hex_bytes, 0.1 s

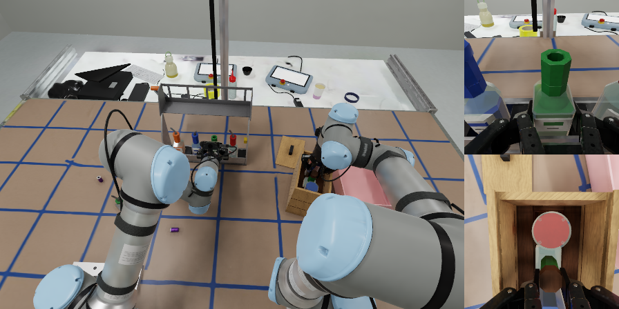R 327 782 537, -1 100 0, 96 1 -29, 29. L -68 869 732, 5 47 88, 100 0 -6, 47. Camera 949, 1 78 63, 100 -1 0

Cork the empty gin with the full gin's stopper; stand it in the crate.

805800804800800800F3B800800800800800800EBC
